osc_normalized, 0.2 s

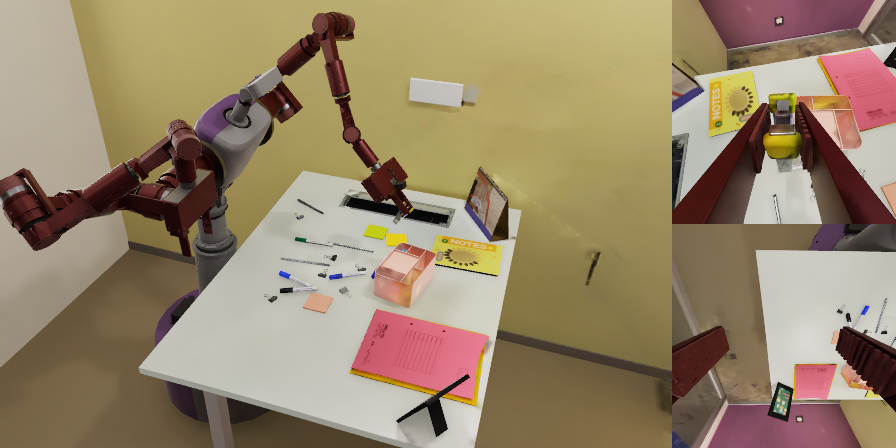R 182 -473 417, 0 1 -100, -1 100 1, 92. L 577 108 246, 70 -16 -69, -21 -98 1, 20. Camera 918 -1470 1279, -29 77 -56, 94 35 0

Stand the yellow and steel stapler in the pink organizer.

[0.000, 0.000, 0.000, 0.000, 0.000, 0.000, -1.00, 0.002, 0.009, -0.005, -0.001, 0.004, 0.009, 1.00]
